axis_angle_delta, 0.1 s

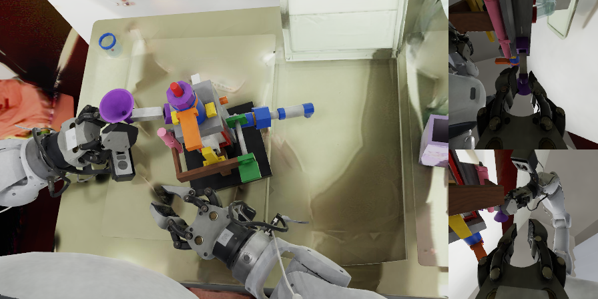R 253 61 186, 47 88 2, -86 47 -18, 22. L 366 128 213, 31 -92 25, 95 32 2, 18. Camera 105 -205 847, 31 25 -92, 11 -97 -23

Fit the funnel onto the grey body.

right position: 0.0 0.0 0.0; rotation: -0.29 -0.54 0.79 0.1; gripper: 2.2
left position: 0.1 -0.3 -0.4; rotation: -0.36 0.92 0.12 0.2; gripper: 0.0
